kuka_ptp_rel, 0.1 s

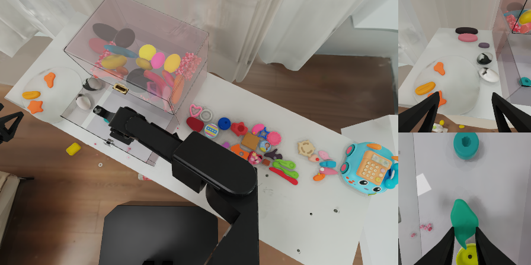R joints -64 10 86 -67 -66 6 64, 503 50 48, 12 24 -96, 90 -43 0, 26. L joints 17 -34 9 87 41 -29 -50, 522 373 163, 83 -31 -46, -35 -94 0, 68. Camera 339 -188 686, 24 0 -97, 2 -100 1

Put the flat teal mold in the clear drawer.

R: PTP_REL {A1 0.30, A2 -0.11, A3 0.18, A4 0.50, A5 0.14, A6 0.21, A7 -0.37}
R: GRIP(20.8)
L: GRIP(69.2)
